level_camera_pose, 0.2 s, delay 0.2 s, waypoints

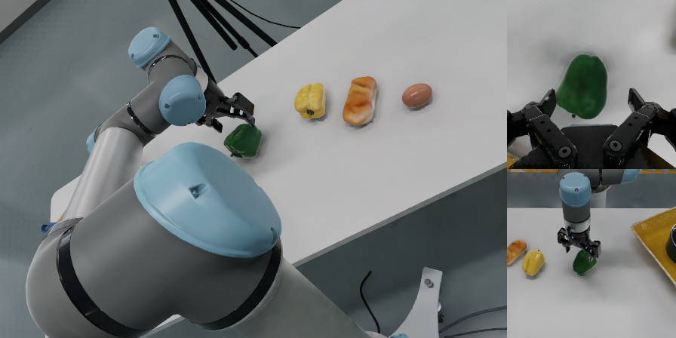R -428 670 528, 0 100 0, 99 0 -15, 88. Camera 760, -44 77 46, 87 50 0
R393668382500600500599500485088

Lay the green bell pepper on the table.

R388682380500600500599500485089
